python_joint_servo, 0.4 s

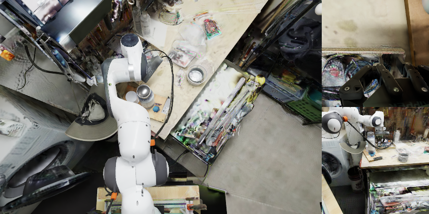R joints 0 50 6 -56 -4 107 -51, 776 42 55, 0 0 -100, -82 58 0, 35. Camera 369 -73 1013, 23 0 -97, -1 -100 0
arm.servo_j([-0.004, 0.877, 0.104, -0.973, -0.066, 1.869, -0.885])
arm.gripper.move(0.035)

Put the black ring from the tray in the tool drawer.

arm.servo_j([-0.005, 0.902, 0.102, -0.975, -0.068, 1.885, -0.886])
arm.gripper.move(0.041)
